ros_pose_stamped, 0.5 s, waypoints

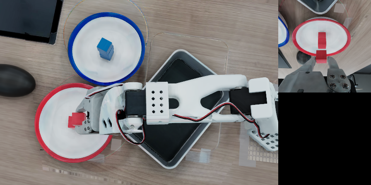R 317 76 90, 55 11 -83, -19 98 1, 19. Camera 211 122 666, 4 -19 -98, -98 -19 0
pose: {position: {x: 0.3173, y: 0.0764, z: 0.0899}, orientation: {x: -0.088, y: 0.951, z: 0.031, w: 0.294}}
gripper: {position: 0.0186}

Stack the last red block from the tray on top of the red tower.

pose: {position: {x: 0.3308, y: 0.0805, z: 0.0724}, orientation: {x: -0.091, y: 0.954, z: 0.029, w: 0.285}}
gripper: {position: 0.0058}
